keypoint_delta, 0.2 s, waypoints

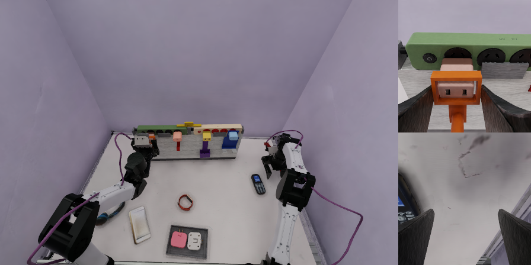R 442 836 481, 1 100 4, 99 -2 11, 75. L -223 631 542, -5 -10 99, 100 -2 5, 54. Camera 880, 2 72 69, 100 -3 0

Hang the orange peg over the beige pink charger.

R500500500495500500504500500 L497519507461478494544476499
